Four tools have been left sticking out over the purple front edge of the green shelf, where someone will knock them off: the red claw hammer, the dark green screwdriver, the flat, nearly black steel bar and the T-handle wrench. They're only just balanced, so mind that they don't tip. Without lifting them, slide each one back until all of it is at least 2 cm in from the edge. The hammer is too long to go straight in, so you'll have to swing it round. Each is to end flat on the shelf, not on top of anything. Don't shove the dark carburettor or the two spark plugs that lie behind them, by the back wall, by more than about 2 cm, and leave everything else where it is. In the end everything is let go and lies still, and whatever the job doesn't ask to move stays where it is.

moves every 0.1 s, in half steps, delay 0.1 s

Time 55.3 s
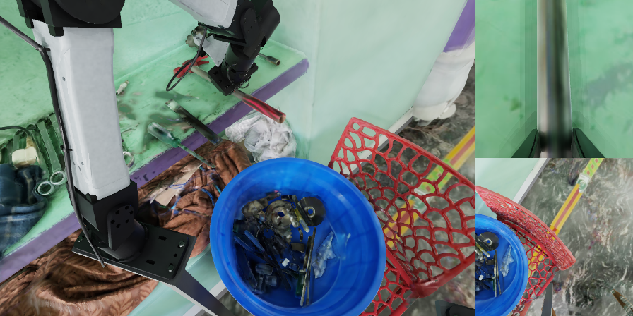C550 R605527310514588546595502469098 L478599389464579550571488569020

L439474588513440496490
L438472591516440497490
L438472591519440497490
L437474589520442499490
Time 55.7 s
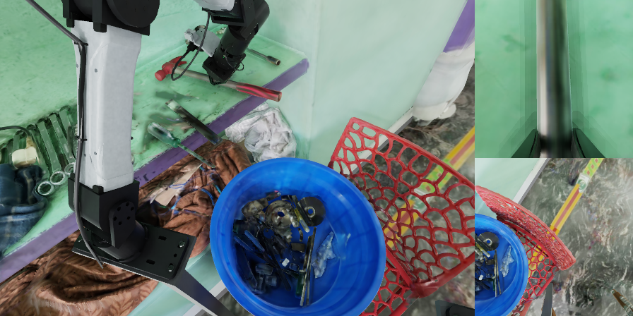C550 R605527310514588546595502469098 L469600400452580536549491586020

L453474568520456499490
L454476561521462501490
L454476556515464504490
L457478553515468504490
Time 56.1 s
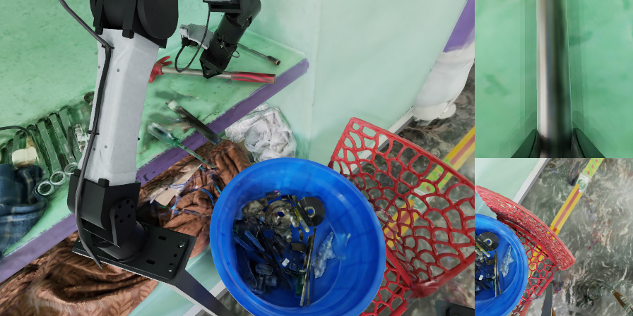C550 R605527310514588546595502469098 L464600408445579526531490594020

L457478553517472503490
L456478546515476504490
L459480543514480502490
L463480534514484502490
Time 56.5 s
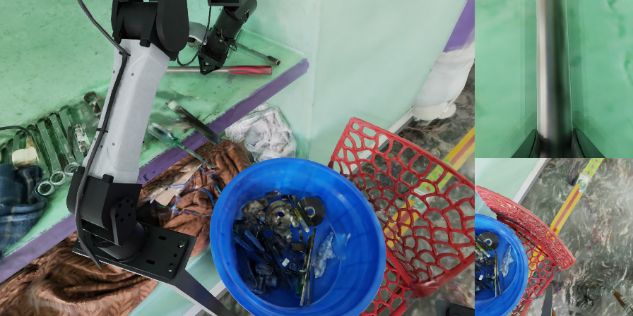C550 R605527310514588546595502469098 L461600413443579521520488597020

L472484525513488503490
L479490517511492504490
L485494514511492504490
L487498509509494505490
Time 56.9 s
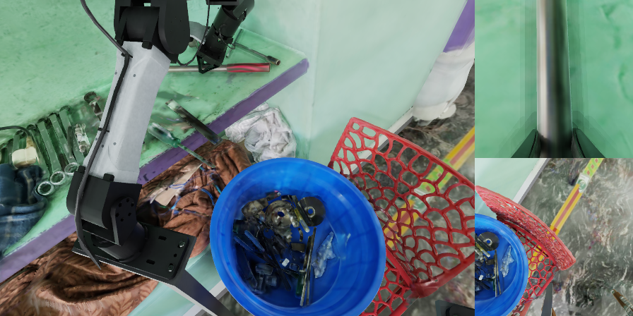C550 R605527310514588546595502469098 L460599414442579521519487597020

L488502508509494505490
L488502508509494505490
L488502508507494505490
L487502506507494505490
L488502508509494505490
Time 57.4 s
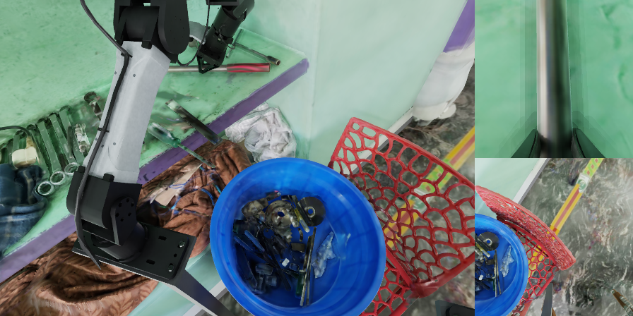C550 R605527310514588546595502469098 L460599414442579522519487597020

L488502508506494504490
L488502508506494504490
L488502508506494504490
L488502508508494503490
L488502508506494504490
L488502508506494504490
L488502508506494504490
L488502508506494504490
L488502508506494504490
L488502508506494504527
L488502508506494504527
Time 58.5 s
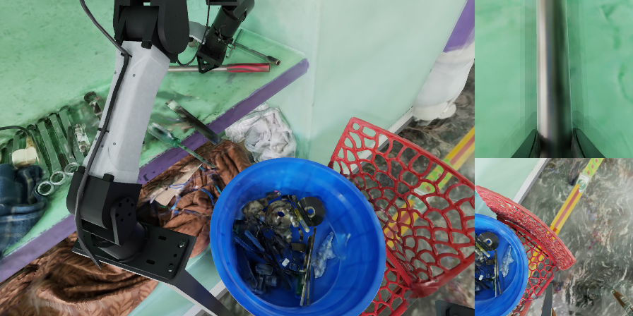C550 R605527310514588546595502469098 L460599415442578523518485597029

L488502504504496503517
L494502501
hold
L502504495
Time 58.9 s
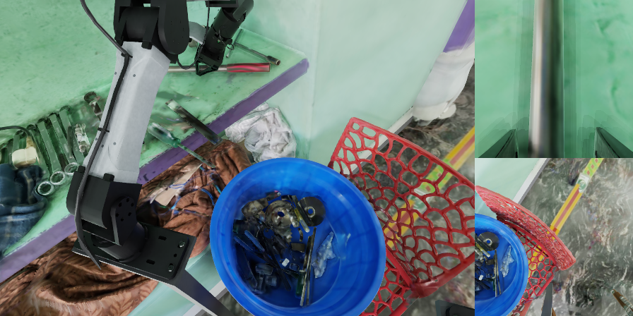C550 R605527310514588546595502469098 L459599416440576524515482597045

L504470498503502496500
L505438502508504494500
L507412501515504490500
L510384502522504487500
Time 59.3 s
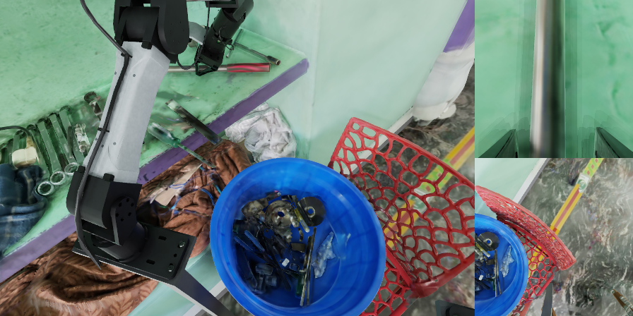C550 R605527310514588546595502469098 L459598416440576525515480597045

L513382476518516491500
L514402446508526498500
L514436420494536505500
L523460411485542510500
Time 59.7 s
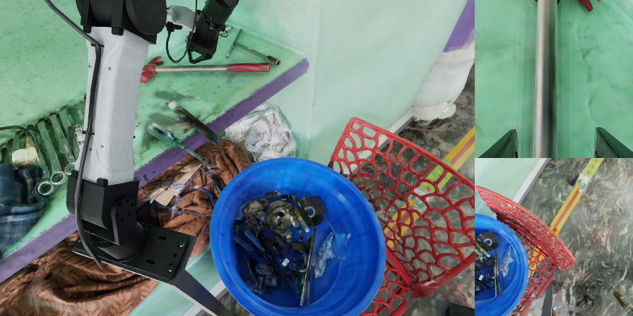C550 R605527310514588546595502469098 L458586410443574534518471594045

L523472415483542511500
L519474417485542510500
L515472417486542512500
L515470421487540511500
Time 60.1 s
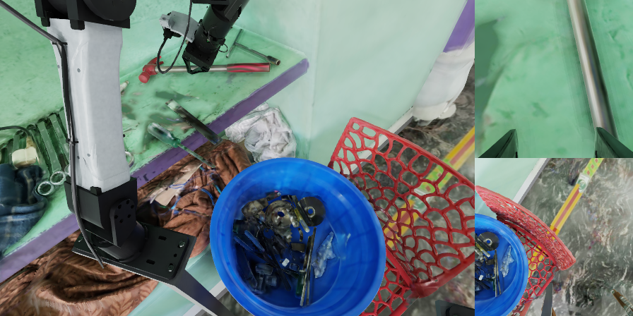C550 R605527310514588546595502469098 L459587396444574538535480591045

L512472420487540511506
L508476416486542512506
L506478421486540512500
L504480422487540511500
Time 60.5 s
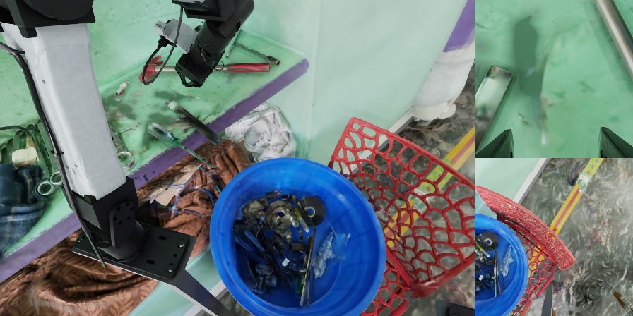C550 R605527310514588546595502469098 L459586384446573542549486586051

L502484419487542511500
L501484421486540512500
L502496428486540512500
L502508432486540512500
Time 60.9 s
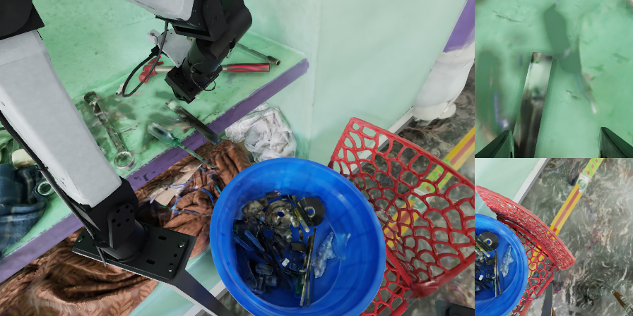C550 R605527310514588546595502469098 L458586371449572547562494578051

L504508449487532509500
L507518470491524504500
L511528486496516500500
L508532485494514501500
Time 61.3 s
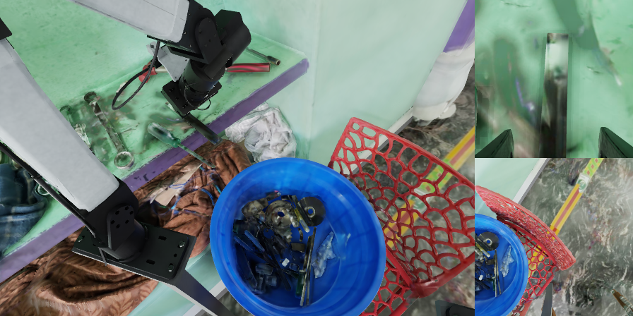C550 R605527310514588546595502469098 L457590365452572550570498571051

L507530488493512504500
L509532491491512504500
L509530491491512504500
L507526492491512504500
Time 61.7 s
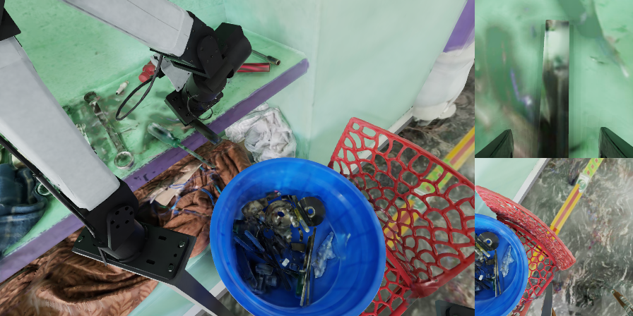C550 R605527310514588546595502469098 L457595365452572551571497571051

L506522490491512504500
L506522490491512504500
L506522490490510503500
L507520492490510503500
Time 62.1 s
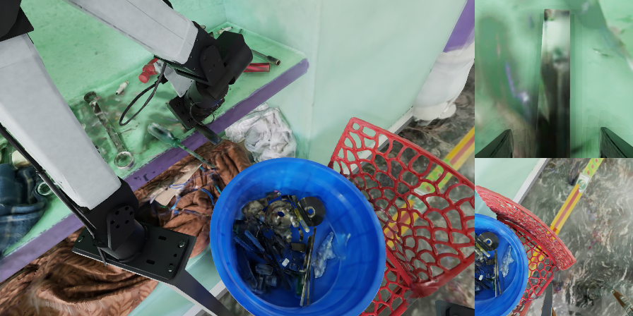C550 R605527310514588546595502469098 L457598365452572551571497570051

L507514492492510502500
L506508490492510502500
L506506490492510502500
L506504490492510502500
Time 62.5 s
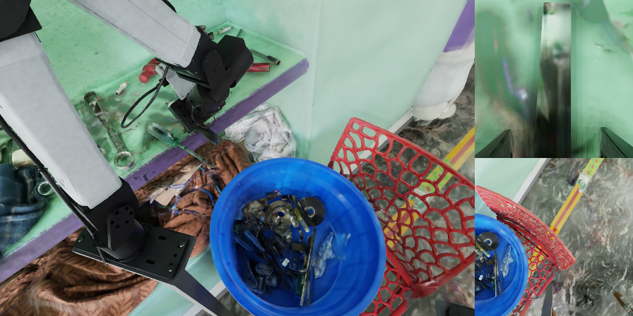C550 R605527310514588546595502469098 L457599365452572551571498570051

L506504490492510502500
L507504492492510502500
L507504492492510502500
L507504492492510502500
L507504492492510502500
L507504492492510502500
L507504492494510501500
L507504492496508500500
L506502495496506497500
